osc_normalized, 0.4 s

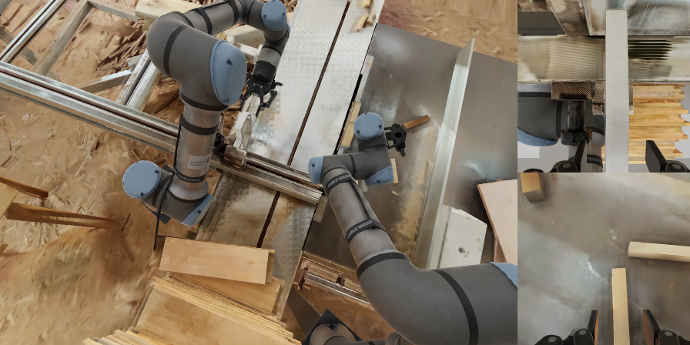R 602 -110 43, 31 -29 -91, -68 -73 0, 44. L 398 313 149, -92 -34 -20, 34 -94 1, 55. Camera 73 -10 996, 21 18 -96, 65 -76 0

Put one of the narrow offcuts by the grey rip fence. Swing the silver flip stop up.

[0.009, -0.007, -0.028, 0.000, 0.000, 0.000, 0.10, -0.022, -0.009, -0.006, 0.000, 0.000, 0.000, -0.16]
